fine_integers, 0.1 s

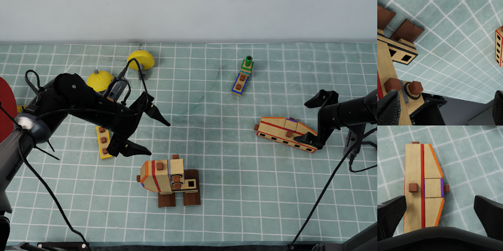R 353 -307 55, 24 42 -87, 93 -37 7, 98. L 260 75 184, -5 -64 -77, 73 -55 41, 69. Camera -7 -3 852, 40 0 -92, 1 -100 0
35256,-30693,5548,-23375,-16220,-6633,9770,26039,7529,18413,22959,9715,-4141,6890

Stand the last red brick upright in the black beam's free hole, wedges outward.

35984,-31311,5329,-23770,-16298,-6758,9916,26036,7534,18405,22963,9715,-4142,6968
